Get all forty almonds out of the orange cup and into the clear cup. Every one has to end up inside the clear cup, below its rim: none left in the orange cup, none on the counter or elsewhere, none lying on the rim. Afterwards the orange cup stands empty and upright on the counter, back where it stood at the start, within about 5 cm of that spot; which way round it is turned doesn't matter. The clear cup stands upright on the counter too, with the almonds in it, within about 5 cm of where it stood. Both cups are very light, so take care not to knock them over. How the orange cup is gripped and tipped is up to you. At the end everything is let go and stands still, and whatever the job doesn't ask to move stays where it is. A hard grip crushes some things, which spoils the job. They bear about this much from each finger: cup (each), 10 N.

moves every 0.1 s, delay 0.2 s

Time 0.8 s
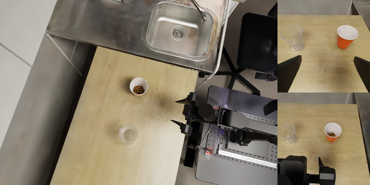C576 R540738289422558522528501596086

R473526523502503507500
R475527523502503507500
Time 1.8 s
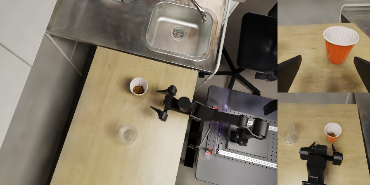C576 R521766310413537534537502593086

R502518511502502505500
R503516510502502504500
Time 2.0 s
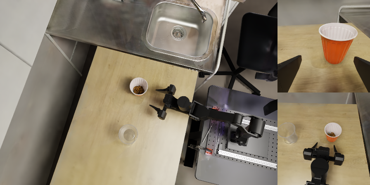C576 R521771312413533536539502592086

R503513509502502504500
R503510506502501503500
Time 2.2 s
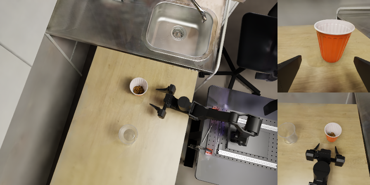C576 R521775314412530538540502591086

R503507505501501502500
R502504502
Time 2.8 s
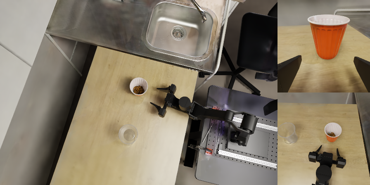C576 R523779317412526540542502591086

hold
R494500503
R480503511
R464508518
R455514523
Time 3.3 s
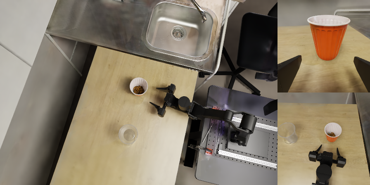C576 R521779318412525540542502591086

R454518523
R462517519
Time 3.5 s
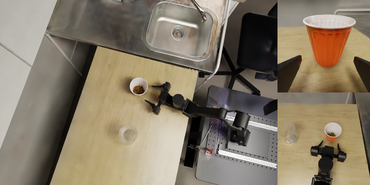C576 R513781322412525540542502591086

R475512512500500501500
R490506505
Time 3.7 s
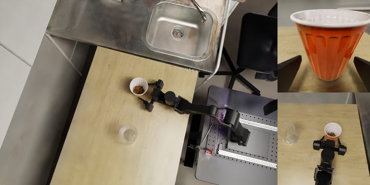C576 R504786326412525540542502591086

R498502501
hold
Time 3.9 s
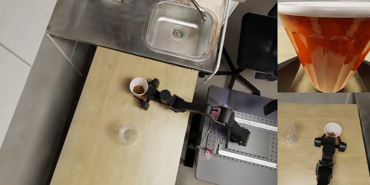C576 R500788328412525540542502591086

hold
hold
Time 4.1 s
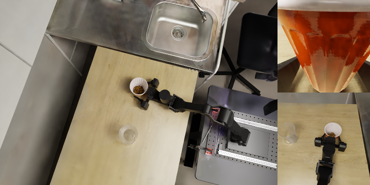C576 R500788328412525540542502591086

R500501500500500500490
R500500500500500500490
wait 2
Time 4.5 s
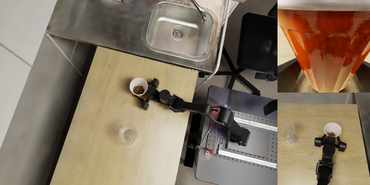C576 R500788328412525540542502591077

hold
hold
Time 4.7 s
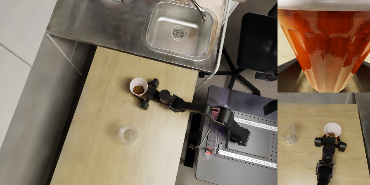C576 R500788328412525540542502591077

R497489494504498498500
R495477489507496497500
R493472484512494496500
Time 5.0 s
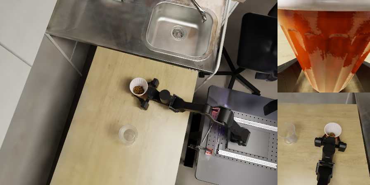C576 R500788328412525540542502591077

R492473482515493495500
R492478481516492494500
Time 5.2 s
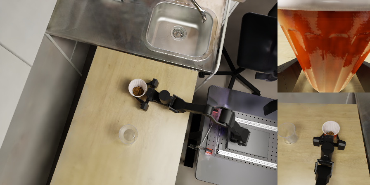C576 R498783325411525539539495592077

R491478481516491494500
R491479482516492495500
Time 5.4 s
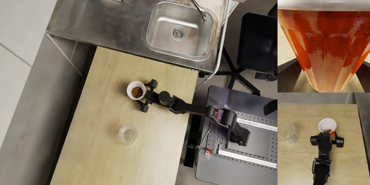C576 R497778322410525536533484593077

R492479482517492496500
R492481481517492497500
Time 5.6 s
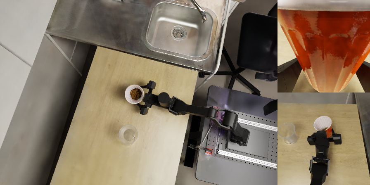C576 R495774318409525533526473593077

R492481482517492497500
R491481481517492497500
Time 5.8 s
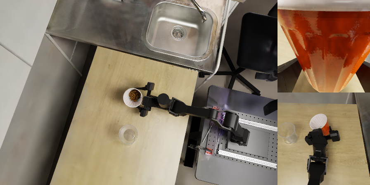C576 R493770315408524530520462590077

R491480481517492498500
R491481481517491498500
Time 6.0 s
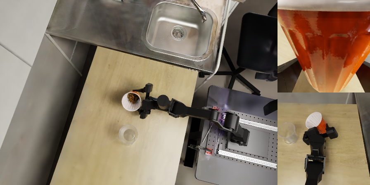C576 R491766311407523527514451586077

R492482482517492498500
R492482483516492499500
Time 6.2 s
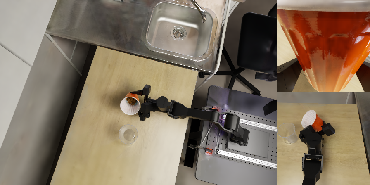C576 R489763307405522524507442581077

R492483483516493500500
R495489489509495501500
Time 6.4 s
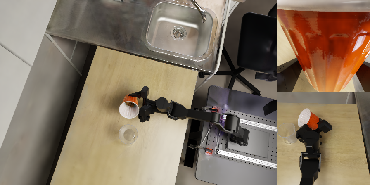C576 R487759304404520521502433574077

R499495496503498501500
hold
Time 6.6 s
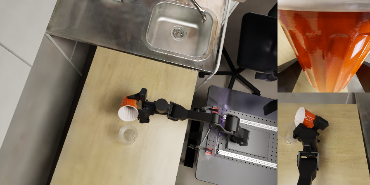C576 R485756301403519517498426567077

hold
hold
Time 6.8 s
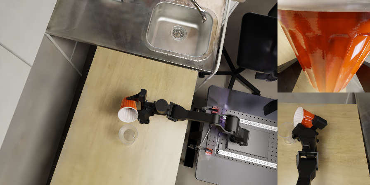C576 R485756300403518517497425566077

hold
hold
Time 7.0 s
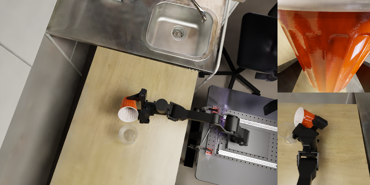C576 R485756300403518517497425566077

hold
hold
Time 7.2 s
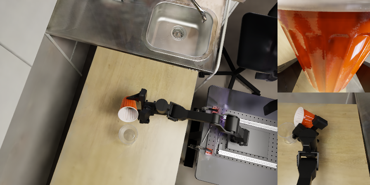C576 R485756300403518517498425566077

hold
hold
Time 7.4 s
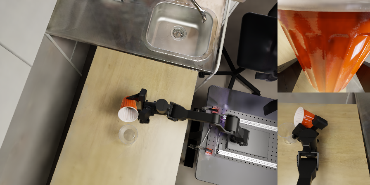C576 R485756300403518517498425566077

hold
hold
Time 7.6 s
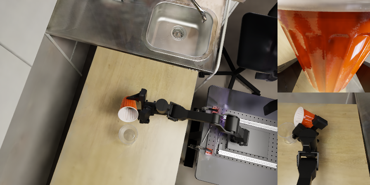C576 R485755300403518517498425566077

R499498496508501500500
R499495492516501500500
R499493489521501500500
R499494489521501499500
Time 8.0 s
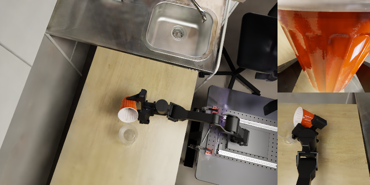C576 R485755299403517518498421561077

R499493488520500500500
R500493488520500500500
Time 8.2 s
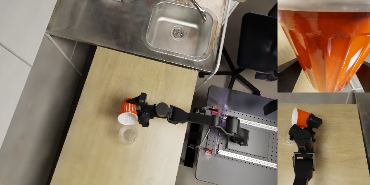C576 R485753297403514520497413549077

R500493488520501500500
R500492489520501500500
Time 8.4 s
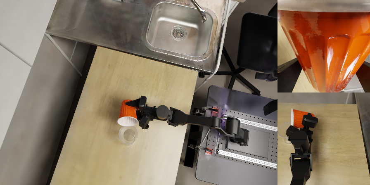C576 R484751294403511521497407536077

R500492490519501500500
R500492491519501500500
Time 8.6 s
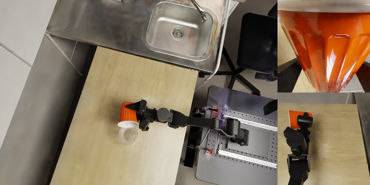C576 R484750291403508523497403523077

R500493491516501500500
R500495493514501500500
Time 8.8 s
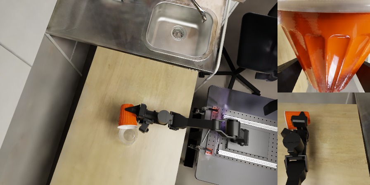C576 R484748289403505523497401510077

R500495495511500500500
R500496495509500500500
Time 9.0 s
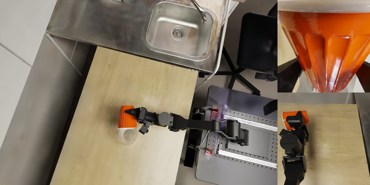C576 R484747287403503524497400498077

R501498497507500500500
R501498497506500500500
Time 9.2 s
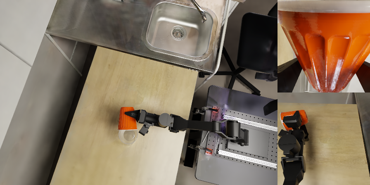C576 R484746286403501524497400491077

R500497496506500500500
R500497496506500500500
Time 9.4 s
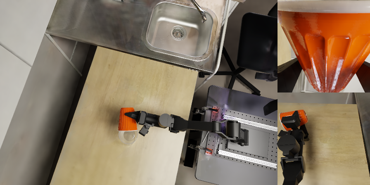C576 R484745285403500523497401487077

R500497496506501500500
R500497497506501500500
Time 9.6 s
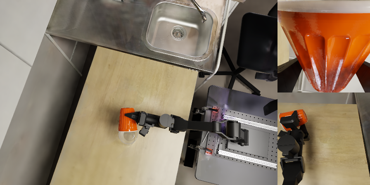C576 R484744284403499523497402482077

R500498498506500500500
R500499497506500500500
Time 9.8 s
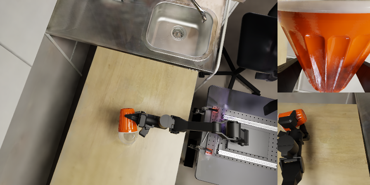C576 R484744283403498523497402478077

R500498496506500500500
R500499496506500500500
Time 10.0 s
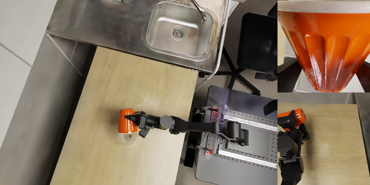C576 R484743283403497523497403474077

R500498496505500500500
R500498495505500500500
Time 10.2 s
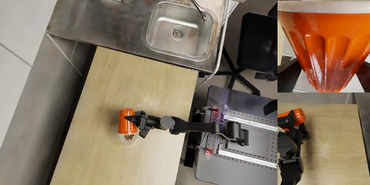C576 R484743282403495523497405470077

R500497495507501500500
R500498494508500499500
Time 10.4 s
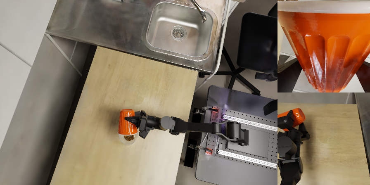C576 R484742281403495522498406467077

R500498494508500500500
R500498495508501500500
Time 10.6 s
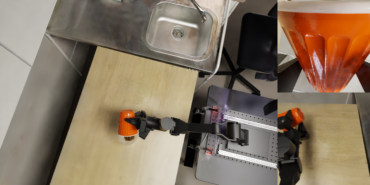C576 R484742280403493522498407462077

R500498493508500500500
R500498494509500499500
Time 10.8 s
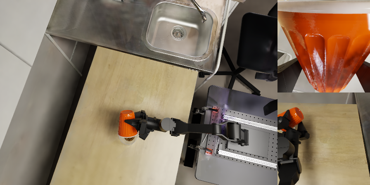C576 R484741279403492522498410457077

R500499496505500500500
hold
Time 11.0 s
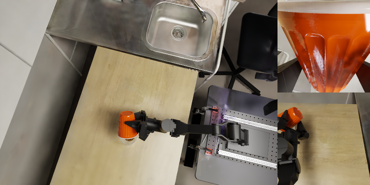C576 R484740277403491521498412452077

R500498504492500500500
R500494510484500499500
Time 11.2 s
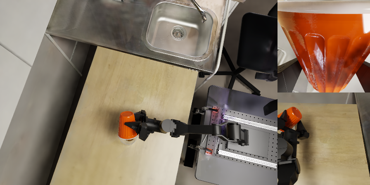C576 R484740277403490521498414449077

R500490513479499500500
R500490514479499500500
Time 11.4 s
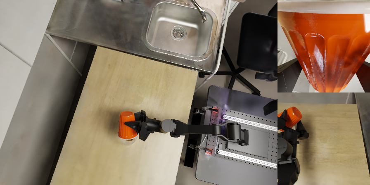C576 R484740278403492521497411455077

R500490512479499500500
R500492512479500499500
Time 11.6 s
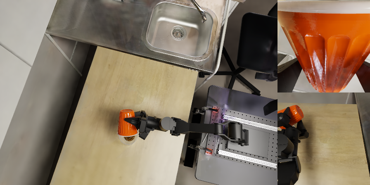C576 R484737281403495523498405468077

R500496507487500499500
R500498502496500500500
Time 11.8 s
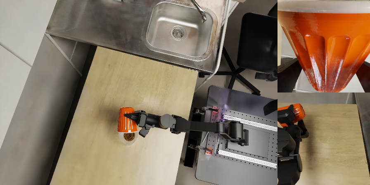C576 R484735284403498524497402483077

hold
hold
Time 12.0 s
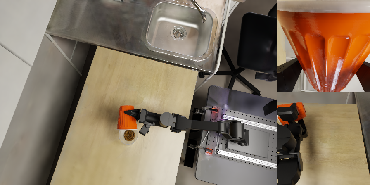C576 R484734285403500524497400491077

R500502500
R500502501
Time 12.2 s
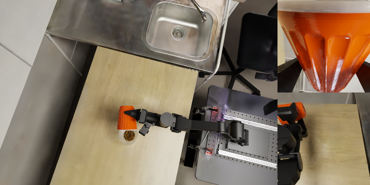C576 R484734285403500524498401490077

R500503500
hold
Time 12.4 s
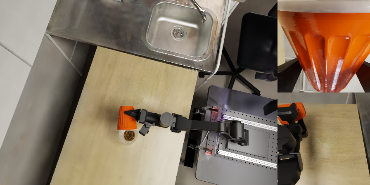C576 R484734285403500524497401490077

hold
hold
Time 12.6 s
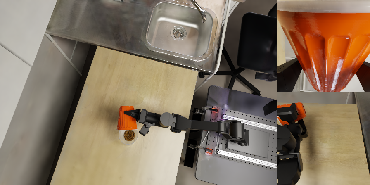C576 R484734285403500524497401490077

hold
R500501501499500500500
R499504503496500500500
R500507507493500501500
R500512510489501501500
R500516514485501501500
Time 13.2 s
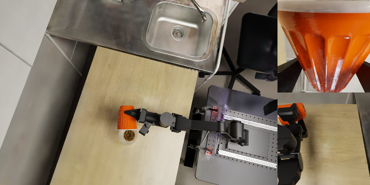C576 R484735286403501524498400493077

R500520516482502501500
R501523519480502502500
